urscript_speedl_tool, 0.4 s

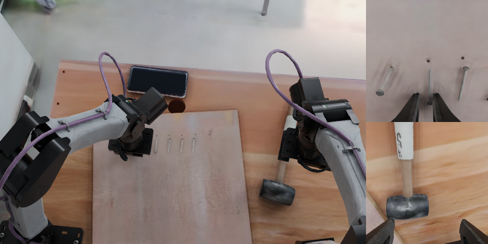R 274 916 242, 14 99 -4, 95 -14 -26, 60. L -129 1038 299, -4 100 -1, 99 4 -10, 12. Camera 1064, 0 94 34, 100 0 0

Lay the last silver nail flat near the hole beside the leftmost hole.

speedl(in_tool([0.000, 0.000, 0.000, 0.00, 0.00, 0.00]), a=5) # right
rq_move(83) # right
speedl(in_tool([0.013, -0.011, -0.125, -0.13, 0.16, 0.04]), a=5) # left
rq_move(145) # left
